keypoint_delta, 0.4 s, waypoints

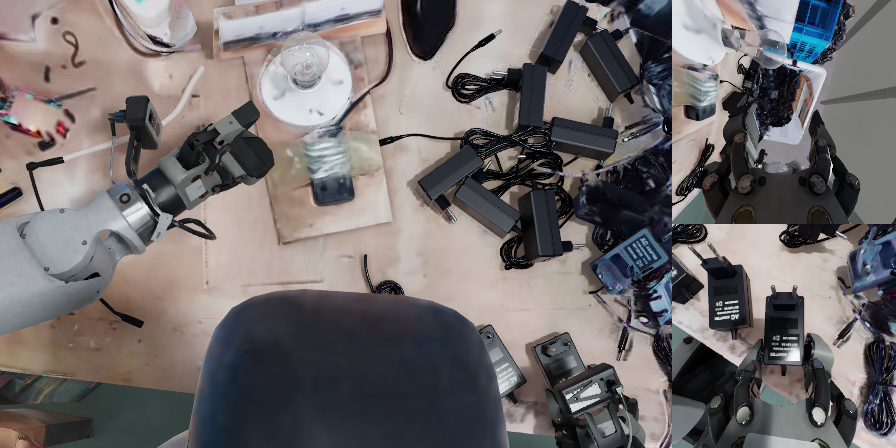R 287 1258 15, -31 67 68, 91 1 42, 53. L -89 1095 295, 80 9 60, -8 -96 25, 68. Camera 1280, 0 99 17, 100 0 0

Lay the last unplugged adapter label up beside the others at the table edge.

R500501499537500516463499482 L500499501500495501501504499
